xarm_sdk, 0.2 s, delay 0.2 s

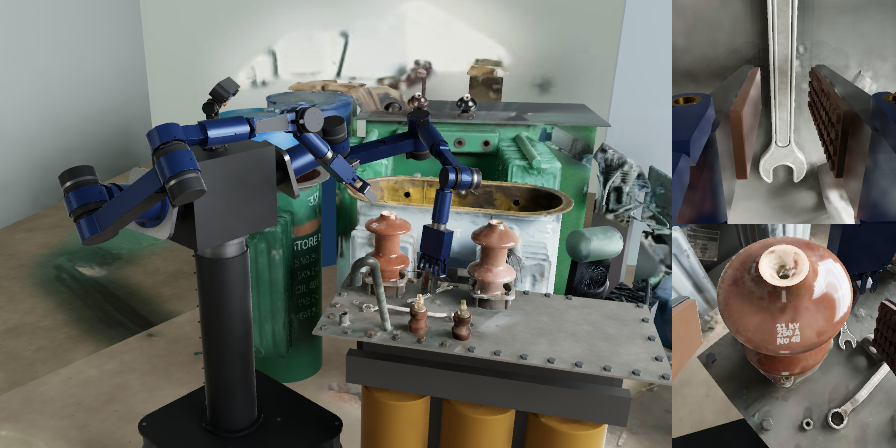R 301 248 306, 19 68 -71, 96 -28 -1, 73. L 442 372 28, -2 -15 -99, 99 -11 0, 23. Base. Head 39 41. Camera 1395 -1056 844, -64 69 -34, 73 68 0
right.set_servo_cartesian([301.4, 247.5, 306.2, -179.3, -44.6, 73.3])
right.set_gripper_position(825)
left.set_servo_cartesian([442.1, 371.7, 28.5, -179.8, 8.7, 83.9])
left.set_gripper_position(254)
base.move(0.0, 0.0, 0.0)
head.move(38.9, 41.4)

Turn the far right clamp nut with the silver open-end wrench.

right.set_gripper_position(850)
left.set_servo_cartesian([459.0, 371.6, 87.7, -179.6, 8.9, 84.2])
left.set_gripper_position(357)
head.move(38.8, 41.3)
